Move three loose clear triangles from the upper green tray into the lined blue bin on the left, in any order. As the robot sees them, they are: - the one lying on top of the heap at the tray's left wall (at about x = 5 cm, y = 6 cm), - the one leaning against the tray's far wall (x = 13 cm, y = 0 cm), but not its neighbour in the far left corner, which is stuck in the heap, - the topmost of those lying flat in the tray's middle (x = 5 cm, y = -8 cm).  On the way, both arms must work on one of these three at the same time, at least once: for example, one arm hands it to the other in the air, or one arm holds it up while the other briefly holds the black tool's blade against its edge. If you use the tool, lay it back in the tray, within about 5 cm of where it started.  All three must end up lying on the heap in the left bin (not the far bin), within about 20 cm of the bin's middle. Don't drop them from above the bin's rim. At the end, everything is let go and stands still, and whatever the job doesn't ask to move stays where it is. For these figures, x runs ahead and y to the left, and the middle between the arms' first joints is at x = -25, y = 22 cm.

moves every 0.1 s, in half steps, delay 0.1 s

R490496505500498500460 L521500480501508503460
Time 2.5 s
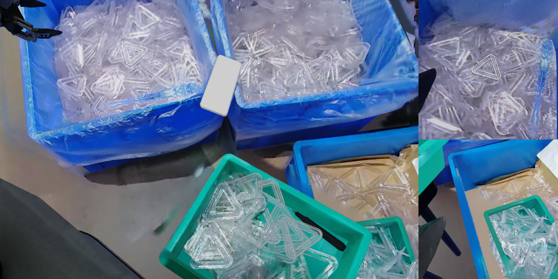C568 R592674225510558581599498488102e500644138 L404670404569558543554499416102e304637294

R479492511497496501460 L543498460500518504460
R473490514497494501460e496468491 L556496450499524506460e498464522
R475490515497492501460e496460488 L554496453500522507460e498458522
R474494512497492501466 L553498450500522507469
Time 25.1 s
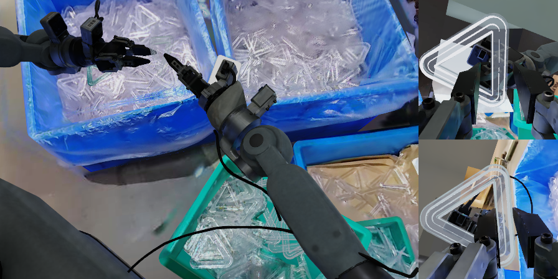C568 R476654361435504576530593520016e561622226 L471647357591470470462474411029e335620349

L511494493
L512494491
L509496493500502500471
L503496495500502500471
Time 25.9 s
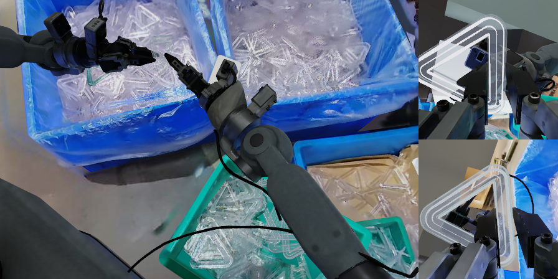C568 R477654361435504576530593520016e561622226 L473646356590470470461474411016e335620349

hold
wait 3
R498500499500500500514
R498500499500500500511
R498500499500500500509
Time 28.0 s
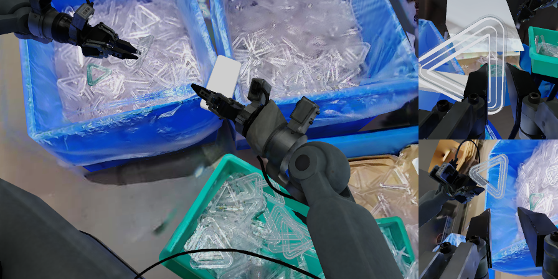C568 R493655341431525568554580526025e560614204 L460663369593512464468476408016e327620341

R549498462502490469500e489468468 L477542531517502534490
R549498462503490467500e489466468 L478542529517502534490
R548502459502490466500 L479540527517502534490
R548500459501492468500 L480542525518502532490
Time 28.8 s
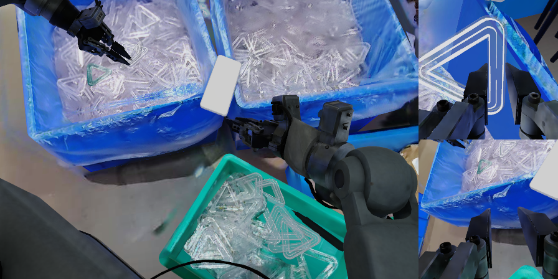C568 R511657322441556558580545539025e555605190 L450683379572563470474485405016e329616343

R542506450501490468500e478470463 L473550526517504534490
R538508448502490469500 L472552523516504535490
R537510450501490471500 L471554525514502534490
R534512448500490472500e478498459 L470554526515504533490
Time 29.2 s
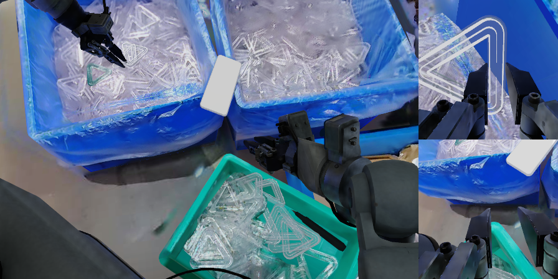C568 R520660311451569554585525545025e550601182 L444694385552582478475490404016e333612347

R533512450502490473500 L466558526515504533490
R531514449502490473500 L466558526515502533490
R526512453501492475500e479518457 L468554523513502529490
R521510461501494479500 L472546516511502525490
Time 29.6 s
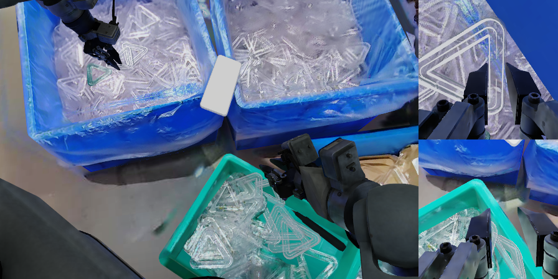C568 R529663299465579550585505552025e546604173 L437707390529595489474496404016e341608352

R517508468502494485500 L476538513508500521490
R509504482502496492500 L486522508503500511490
R505502487501498494500 L489518507502502508490
R509504485501496491500e491500488 L487520511505500510490
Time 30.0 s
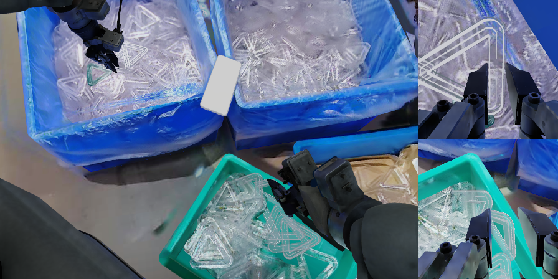C568 R531665294469581550584498555025e544608168 L434712392520598492474497404016e345606354

R509504485501496491500e491502488 L488520509505500510490
R508504486500498493500 L488518504502502508490
R503502490500498496500 L491514504502500508490e521480508
R504502493500498496500 L491512507503500507490e522476506
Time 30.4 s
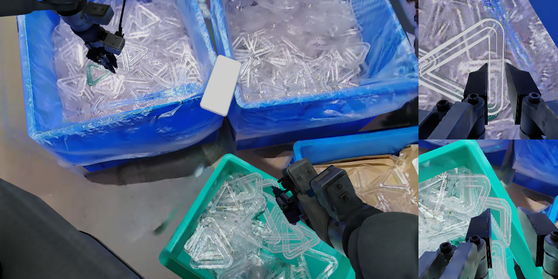C568 R533666291473583549582493557025e543608166 L432715394514599495473499404016e348605356

R504502493e485462491 L490508508503500507490
R505504491500498496500e478442489 L491510507503500507490
R510506487500500493500 L493510508503500507490
R501502494 L493508503
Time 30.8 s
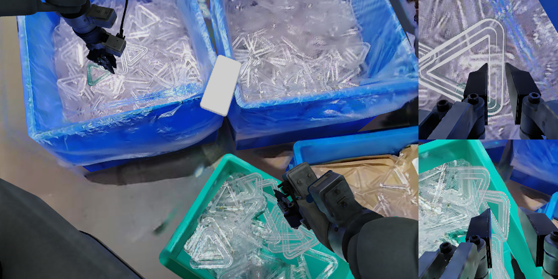C568 R534666290475583549581490558025e540604164 L431717395510599497473499404016e351602357

Re494482499 L496504502e506490501
Re495482501 L498502503e504490500
hold
hold
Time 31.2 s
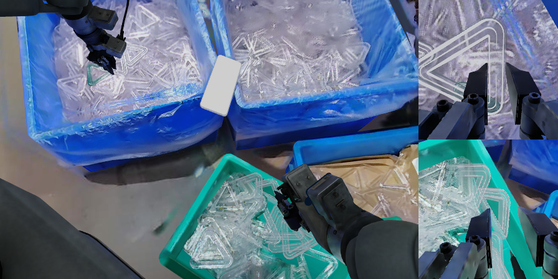C568 R534666289476584549581489558025e540601165 L430718395509600497473499404016e353601357

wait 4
R501508505491486507500 L500524500
R500516512482474510500 L500546500
R510518518479472511500e522380611 L496558495
R513518517478472510500e519392621 L498556499
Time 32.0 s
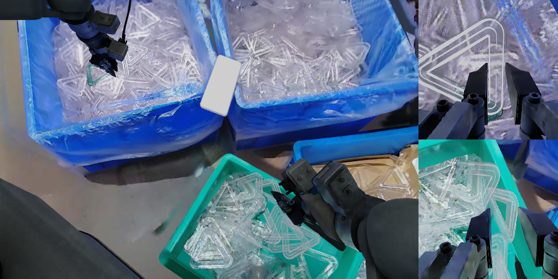C568 R533668290466585539573498568025e543593174 L430724395509600497473500404016e354603358

R515520514478474510500 L498556499e527508514
R513516517479474511500 L498556499e528506512
R511510513488486504500 L494536499
R512508514491488504500 L494532499
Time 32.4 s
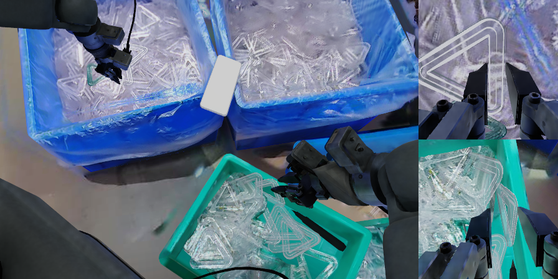C568 R534672293453587518558514580025e546578197 L430734395509600497473500404016e359605361

R505506510489484507500 L500532500
R509508512490484505500 L498534496
R508504510493490503500e497484552 L499522497
R503508507e493484531 L500516500e516492505
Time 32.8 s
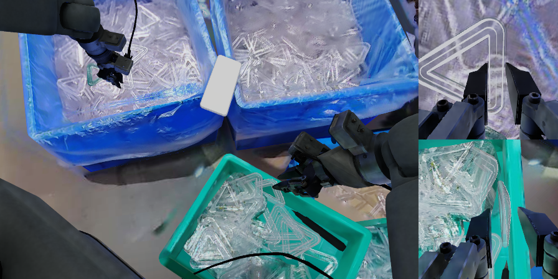C568 R534673294448585507548523585025e548576209 L430740395508600497473500404016e361608362

R500512500 L500514500e517490503
R497512501 L495512501
R493510500 L497510501
R495510501 L499510497
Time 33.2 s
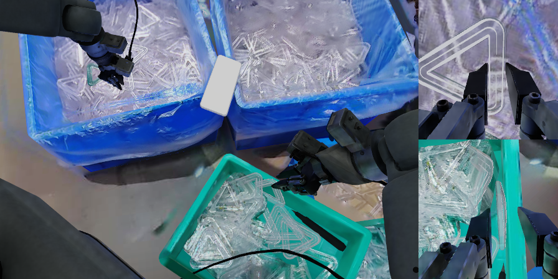C568 R534675295448585506548523585025e547574213 L430742396509600497473500404016e364607363

R495510501 L499510497
R493510500e493488512 L499510497
R493506500e491486511 L501508498
R501502498498500499475 L501504498501500498515e509492501
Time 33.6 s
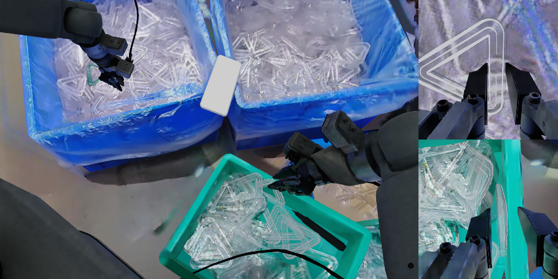C568 R533677295448585506548523585025e547574214 L430744395508600497473500404016e365608363

R503500499500500500475 L500502500501500498515e509490501
R502498501500500500485 L497500498500502500512
R502498501500502500495
R502498501500502500495
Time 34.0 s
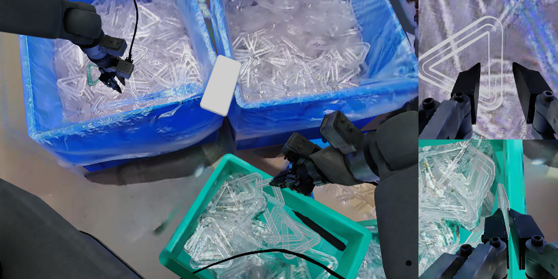C568 R533678295448585505547524585007e546573215 L430744396510600498473500404029e365606363

R502498501500500500495
R502498501
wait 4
R503476507 L500476500
R505454510 L500452500
R507440516 L506438501
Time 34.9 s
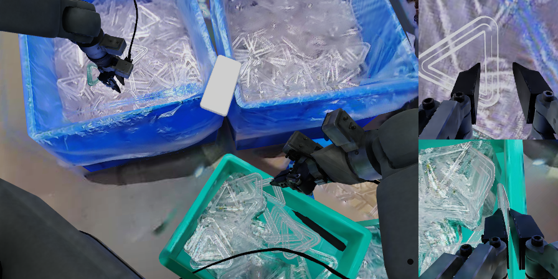C568 R533673296448585504547525585007e545572215 L430740395509600497473500404029e364604362

R509440517 L507438497499498497500
R514432523504506500495 L516436489498498492500
R521426527505510503495 L523436486500496488500
R514436539506518506495e487484502 L527434481499496486500
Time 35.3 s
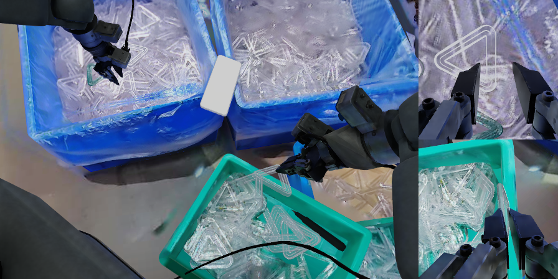C568 R534662299447584507549524584007e543569215 L432728394513599497474500403029e359600359

R504448551508524510495e491488504 L531434479498498485500e468472476
R489474554507526511495 L531432479499498486500e472470476
R475494557509526512495 L527434481501496487500
R477502531505514508495 L517462487501496491500
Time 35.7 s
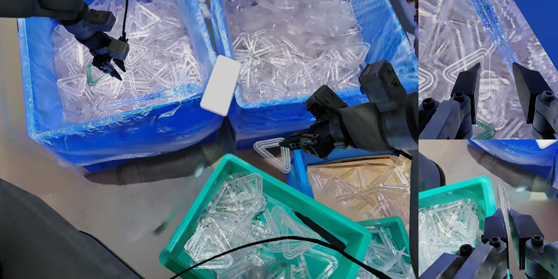C568 R533653310443579521561524576007e542568215 L438715390523597496476502403029e352595355

R474506528504514509495 L519462488499498490500
R466504549506522513495 L526446483498498487500e477484479
R456508553506524513495 L534434483499496483500e472484476
R456510553508524514495 L532438482500496481500
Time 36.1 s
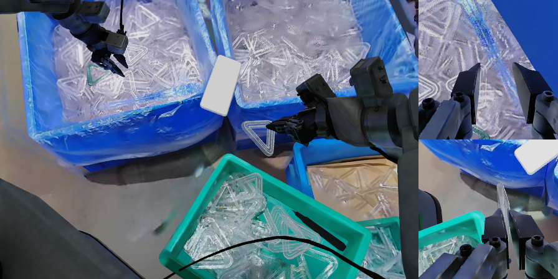C568 R527654319441573533570525567007e544570214 L443705387531595496478503402029e346594351

R453512551507524516495 L532448482499496478500
R454514549505524515495 L534450483499494478500
R453514551506524513495 L536452482499494478500e470508480
R454516549506524513495 L538454483498496476500e474508482
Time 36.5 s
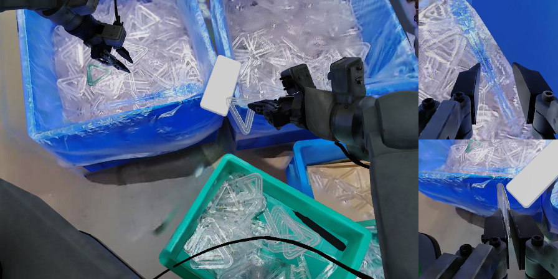C568 R519655332442565549579529554007e546573214 L449694383545589496483505402029e338596347

R453520547506522513495 L536460482498494476500
R452520548508522514495e518528509 L536462482498492473500
R452520548508522514495e518530513 L540462480497494470500
R452520548507522516495 L543464484497494470500
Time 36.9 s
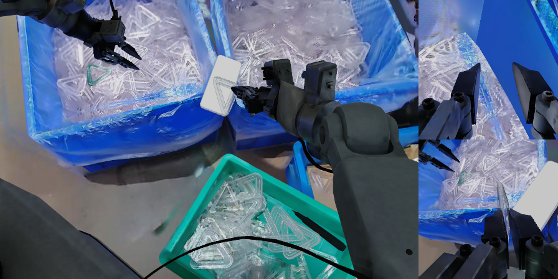C568 R510659345447555565585535539007e549577216 L458684379564577497489506401029e331603342

R451520550505522515495 L543470484497494470500
R451522547506522513495 L539474481497492470500
R451520547506522513495 L536478482497492470500
R451520547506522513495 L539476481497494470500
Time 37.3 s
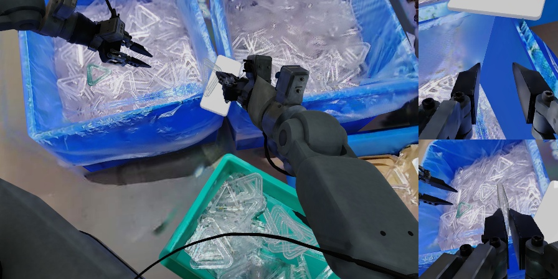C568 R502662357455546577587542525007e551582223 L466678376579561500495507400029e326611340

R453518544506520513495 L534482483497494475500
R458518535504516512495e509530543 L527486486496494479500
R467514527502514508495 L523488488497496482500
R479506515501508505495 L511496493499498490500
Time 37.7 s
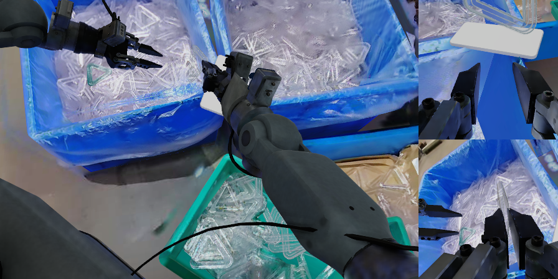C568 R496665365463540584586548516007e552585231 L472674374588548502500505400029e325614339

R481504512502504504495 L508498495499498495500
R486506515502508504495 L511494497498496492500
R485508514502508504495 L512496496498498492500
R485506510501504503495 L509498493500498493500
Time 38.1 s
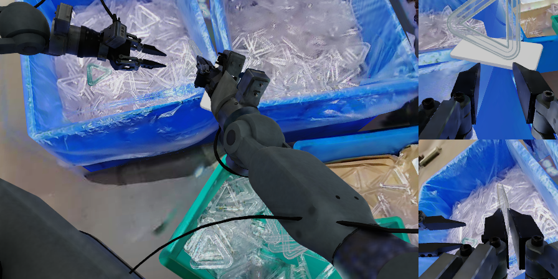C568 R493666369467537587586550512007e552588236 L474672373591542503501505400029e325614339

R488506509501504503495 L507500497499498495500
R489502510 L507500497499498495500
R489504507501504503495 L504500500
R493502508 L505500496498498496500
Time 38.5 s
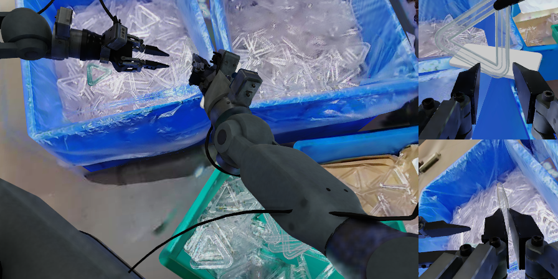C568 R491666371469535588585551510007e552589240 L476671372592538504503504400029e325614340

R491504507501504503495 L507498497
R495502504
R496502500
hold
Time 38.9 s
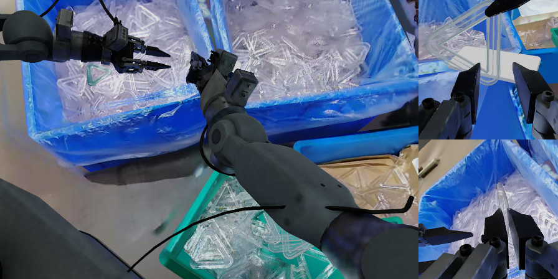C568 R490667372470534589585552508007e552590242 L477671371593536504503503400029e326613340

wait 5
L515504502502502497500
L529506501
L527512505503500499500
L523508504503500499500
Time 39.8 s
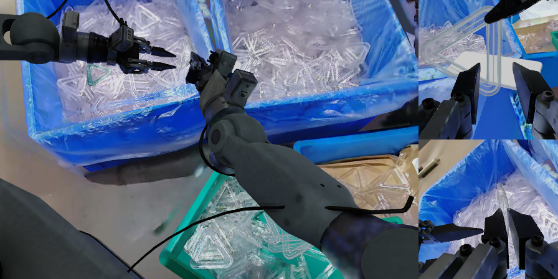C568 R490667372470534589585553508007e552590242 L481671371594534504503505400029e331609344

L511508504
L509506505
L511506504
L514506504
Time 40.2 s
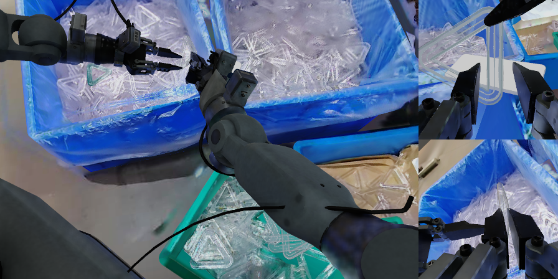C568 R489667372470534589585553508006e552590242 L484673371594534504503505400029e336606348

L511506504
L509504505
L510504503
L505504503503500499471
